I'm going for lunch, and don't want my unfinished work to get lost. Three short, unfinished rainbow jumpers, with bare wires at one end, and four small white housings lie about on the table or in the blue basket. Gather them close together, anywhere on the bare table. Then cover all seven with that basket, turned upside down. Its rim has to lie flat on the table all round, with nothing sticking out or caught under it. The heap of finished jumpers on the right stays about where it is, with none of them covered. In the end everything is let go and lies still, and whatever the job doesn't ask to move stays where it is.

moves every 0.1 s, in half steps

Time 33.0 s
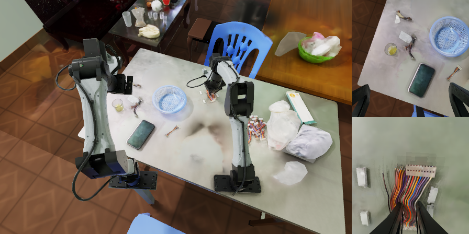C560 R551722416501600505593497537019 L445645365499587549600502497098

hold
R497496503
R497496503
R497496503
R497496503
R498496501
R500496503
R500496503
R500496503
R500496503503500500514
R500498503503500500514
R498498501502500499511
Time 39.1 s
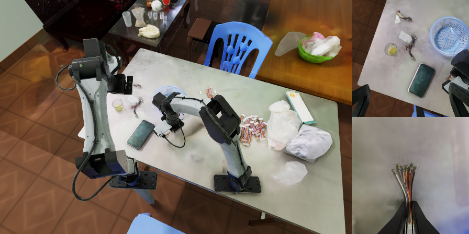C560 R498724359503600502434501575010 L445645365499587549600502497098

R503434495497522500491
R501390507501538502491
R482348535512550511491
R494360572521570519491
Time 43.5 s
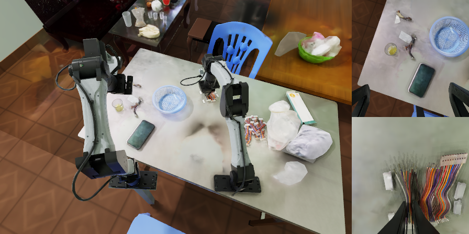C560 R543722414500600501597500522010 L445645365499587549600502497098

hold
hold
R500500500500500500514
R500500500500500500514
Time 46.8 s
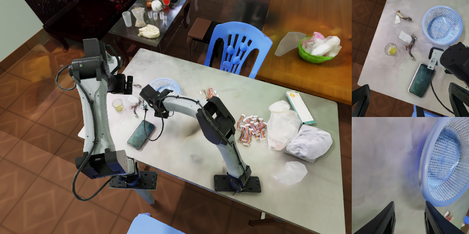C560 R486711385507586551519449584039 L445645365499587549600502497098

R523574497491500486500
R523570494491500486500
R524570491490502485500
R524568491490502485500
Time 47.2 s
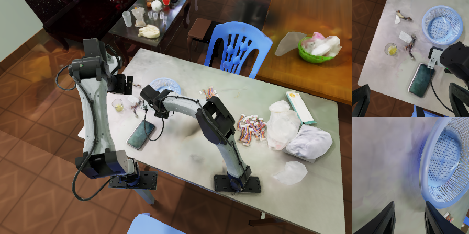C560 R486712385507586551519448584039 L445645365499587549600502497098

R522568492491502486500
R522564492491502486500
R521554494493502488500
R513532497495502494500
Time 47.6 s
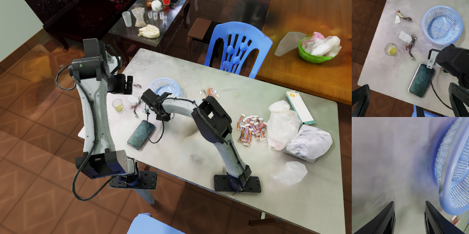C560 R489720384512587548516451586039 L445645365499587549600502497098

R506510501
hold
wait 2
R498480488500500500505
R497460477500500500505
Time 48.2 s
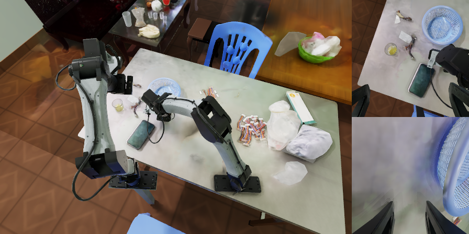C560 R490720383514587546516452586042 L445645365499587549600502497098

R492442478501496502510
R484422490504492505507
R473416517508478509511
R464416542509466511508
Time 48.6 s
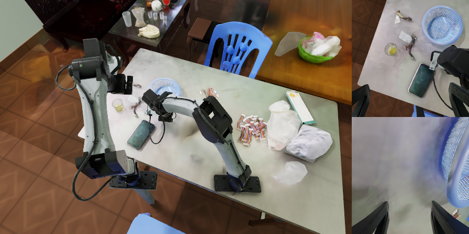C560 R491718382516588545511453588055 L445645365499587549600502497098

R461428560507458512510
R467440568504456512507
R473462558503466510500
R474488541502476509500
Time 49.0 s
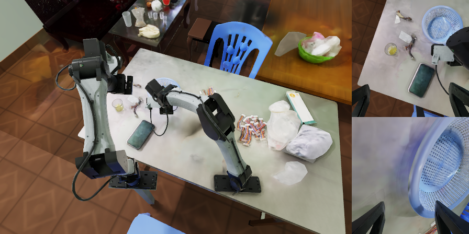C560 R490713392505587549499451587063 L445645365499587549600502497098

R473508527499484506500
R475520520498490504500
R479512515499492506500
R480502516501494507484
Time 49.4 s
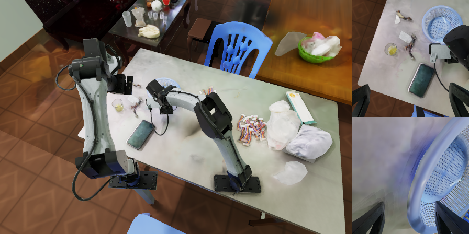C560 R489718395504587548495452587060 L445645365499587549600502497098

R480496516501496507484
R481502515499496506492
R481500515501496507500
R481498515501496507490
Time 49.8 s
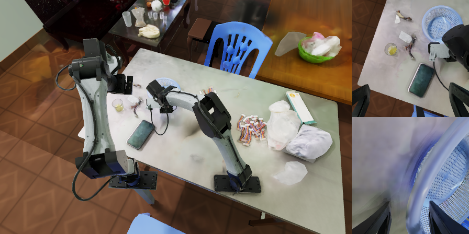C560 R489720396504587548495452587046 L445645365499587549600502497098

R481496515501496507490
R481500515501496507495
R480496514501496507500
R480488511501496507500
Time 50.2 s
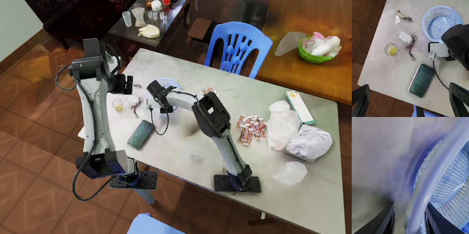C560 R489722397504587549495452587039 L445645365499587549600502497098

R482486509501496507500
R482486509501496507500
R482486509501496507500
R481486508501496507500
R484488505501498504500
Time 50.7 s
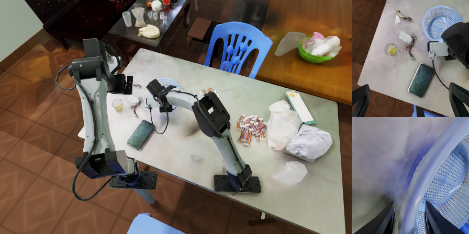C560 R487721398502587549495451587039 L445645365499587549600502497098

R490494503
R494498499
R499502496
R499502496
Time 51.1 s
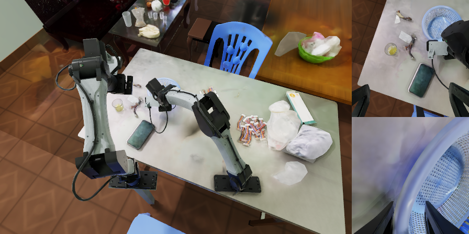C560 R486720399501587549495451587039 L445645365499587549600502497098

hold
hold
hold
hold
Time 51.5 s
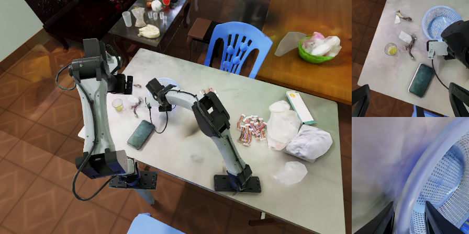C560 R486720398501587549495451587039 L445645365499587549600502497098

R500500500501500502462
R500500500501500502462
R502500499500500500487
R502500499500500500490
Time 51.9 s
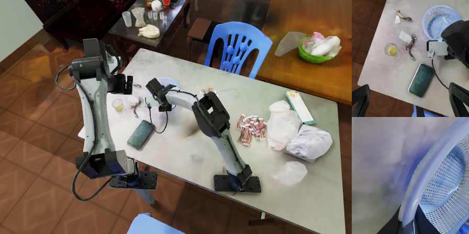C560 R486720398501587549495451587011 L445645365499587549600502497098

R500500500500500500490
R502500499500500500490
R500466500501504504490
R500434500502508509490
R501408507505530529490
R495386519515552550490
R495376529520568566490
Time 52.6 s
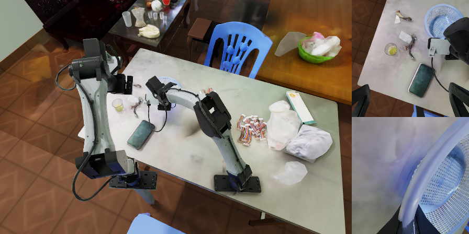C560 R486715398498587549512452587011 L445645365499587549600502497098

R500376538522576575490
R516398539518580576490
R526424535510580576490
R533434535509578578490
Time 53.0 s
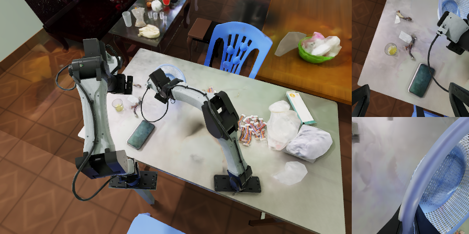C560 R484703405488579560559457568011 L445645365499587549600502497098

R537432537509576581490
R544420539510574582490
R548412541511572586490
R558408540512568588490
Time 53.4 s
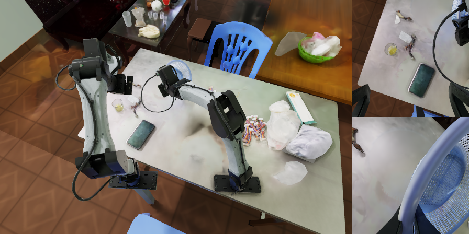C560 R488696413482569570591485539011 L445645365499587549600502497098

R564408538510564589490
R575410535509562591490
R580410533510558592490
R588414526510554595490
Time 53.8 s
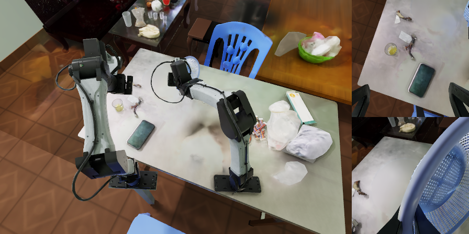C560 R498686421478555581596526509011 L445645365499587549600502497098

R594418521510550595490
R602428518511546596490
R607434514512544598490
R612452508511538599490
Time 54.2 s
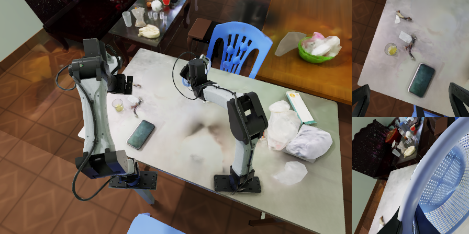C560 R514677427478536590573568490011 L445645365499587549600502497098

R615462502512532601490
R618486497515526601490
R620506493515522601490
R604522488510516589490
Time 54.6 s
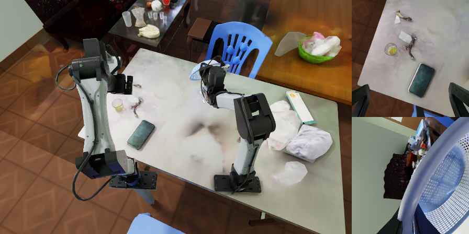C560 R535674428482512597528596493011 L445645365499587549600502497098

R589538490506508580490
R549542494499502552490
R521538494491498530490
R501516494494496515490
